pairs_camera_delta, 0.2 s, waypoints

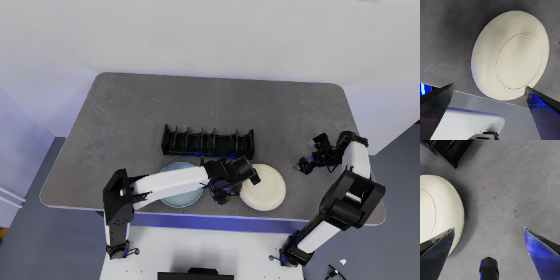R 362 90 922, -48 23 85, 80 -29 53, 86. L 114 175 830, 40 33 85, 81 -56 -16, 86. Camera 913, 1 -54 -84

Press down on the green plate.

R: position x=+1 y=+2 z=+1 rotation rx=-0.6 ry=-0.4 rz=-0.1 grip=+1 | L: position x=+0 y=-1 z=-2 rotation rx=+0.4 ry=+0.1 rz=-0.2 grip=+1
